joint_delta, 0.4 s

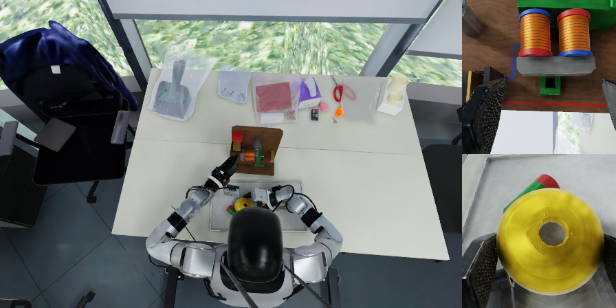R joints -37 -38 43 0 25 16 59, 208 14 26, -15 86 -49, 99 10 -13, 70. L joints -22 53 -28 -20 39 1 1, 334 55 164, 76 -65 0, -1 -1 -100, 68. Camera -33 51 1038, 41 2 -91, 4 -100 -1

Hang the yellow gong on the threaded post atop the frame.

R485462477407549584488486 L500500500500500500500501
